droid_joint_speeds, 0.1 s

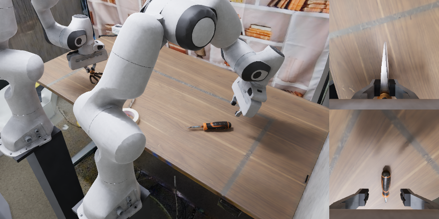R joints -13 31 -7 -109 16 120 65, 541 -408 114, -23 27 -93, -77 -64 0, 56. L joints 25 13 -10 -151 7 162 -20, 405 349 76, -3 -1 -100, 96 -29 -2, 14. Camera -321 -679 845, 60 45 -66, 60 -80 1

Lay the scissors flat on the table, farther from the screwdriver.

[0.00, 0.00, 0.00, 0.00, 0.00, 0.00, 0.00, 0.26, -0.15, 0.32, 0.23, 0.03, 0.19, 0.31, -0.13, 1.00]
